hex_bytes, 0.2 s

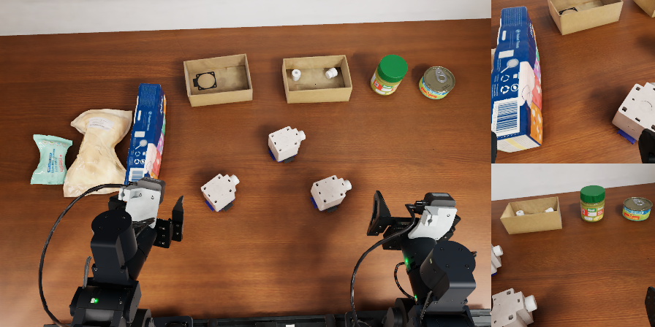R 285 733 216, -1 32 95, 100 9 -2, 97. L -177 751 226, 15 53 83, 98 4 -20, 88. Camera 900, -1 93 36, 100 1 0

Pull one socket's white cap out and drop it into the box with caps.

8008008008008008000008348AC8686FE6C8898175
